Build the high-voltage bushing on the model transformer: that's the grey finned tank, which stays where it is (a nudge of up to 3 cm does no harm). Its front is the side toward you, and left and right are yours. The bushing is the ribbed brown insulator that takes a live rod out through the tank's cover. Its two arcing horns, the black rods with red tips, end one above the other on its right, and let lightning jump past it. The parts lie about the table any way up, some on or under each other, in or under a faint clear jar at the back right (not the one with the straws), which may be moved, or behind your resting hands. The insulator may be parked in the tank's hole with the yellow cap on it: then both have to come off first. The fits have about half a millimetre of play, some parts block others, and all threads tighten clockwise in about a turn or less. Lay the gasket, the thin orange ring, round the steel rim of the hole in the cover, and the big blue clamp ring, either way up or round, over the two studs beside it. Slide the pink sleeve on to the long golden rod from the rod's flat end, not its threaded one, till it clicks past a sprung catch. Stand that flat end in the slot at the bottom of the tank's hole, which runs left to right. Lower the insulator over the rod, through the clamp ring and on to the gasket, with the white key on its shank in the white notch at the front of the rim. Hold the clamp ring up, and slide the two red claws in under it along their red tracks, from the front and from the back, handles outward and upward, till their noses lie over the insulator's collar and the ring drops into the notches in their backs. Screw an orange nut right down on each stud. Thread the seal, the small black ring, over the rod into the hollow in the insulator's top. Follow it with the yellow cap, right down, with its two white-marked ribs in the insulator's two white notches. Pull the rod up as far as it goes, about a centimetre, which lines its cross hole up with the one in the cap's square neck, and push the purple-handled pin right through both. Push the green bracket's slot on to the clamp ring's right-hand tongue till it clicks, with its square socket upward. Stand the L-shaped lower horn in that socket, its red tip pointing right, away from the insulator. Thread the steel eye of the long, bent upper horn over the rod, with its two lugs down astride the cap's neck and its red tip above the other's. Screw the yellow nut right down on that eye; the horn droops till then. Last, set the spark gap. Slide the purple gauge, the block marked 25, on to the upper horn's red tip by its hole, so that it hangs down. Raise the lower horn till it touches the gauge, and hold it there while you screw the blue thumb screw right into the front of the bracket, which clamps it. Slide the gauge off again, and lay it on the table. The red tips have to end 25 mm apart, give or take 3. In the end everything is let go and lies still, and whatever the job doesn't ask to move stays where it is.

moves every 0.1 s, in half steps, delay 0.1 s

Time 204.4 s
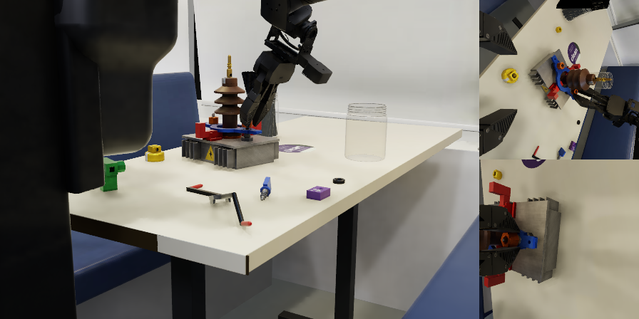C512 R508551589464587534431500427024e560470500 L427526596578562505507500400084e324466531

R498502501500548500490
R498502501500548500490
R498502501501548502490e497552495
R498502501501546502490e497548492
R497502502499548503490
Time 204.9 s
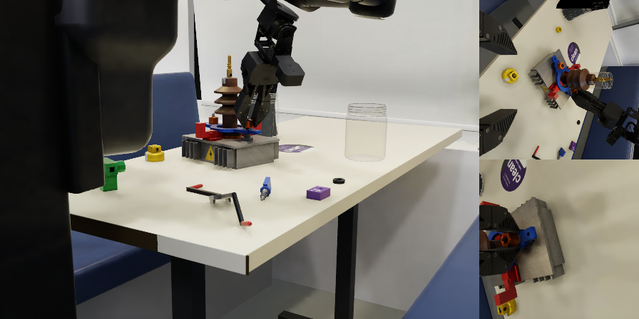C512 R508551589480587545409501459024e560478499 L427526596578562505507500400084e324466531

R498502504499548503490
R499502503501548502490
R499502503501548502490
R498502504501548502490
R499502503501528502490
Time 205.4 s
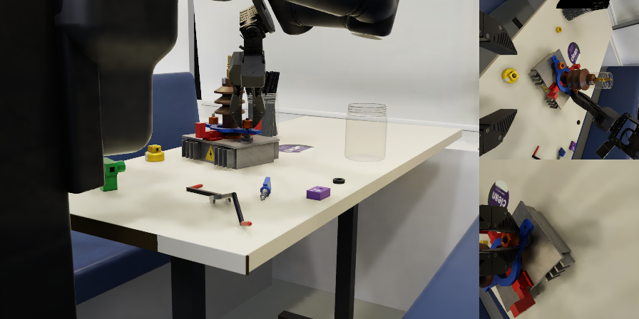C512 R507551589502587549400500505024e560486497 L427526596578562505507500400084e324466531

R501502504503508501490e496516498
R501502504e497512499
R501502504
R501500504
R501500504
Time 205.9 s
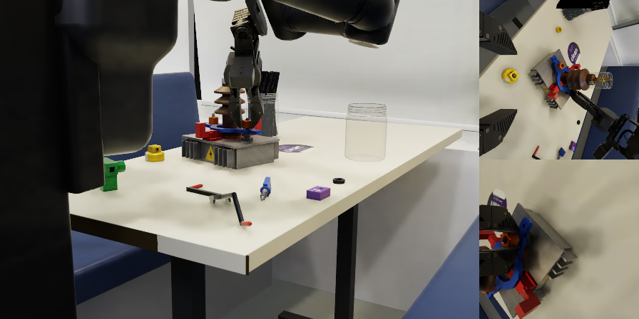C512 R507551589506587550401500512024e559489497 L427526596578562505507500400084e324466531

R501502504
R501502504
R502500503500502500514
R501500504500502500508
R502500503500478500513
R501500502500452500508
R511498502500446500506
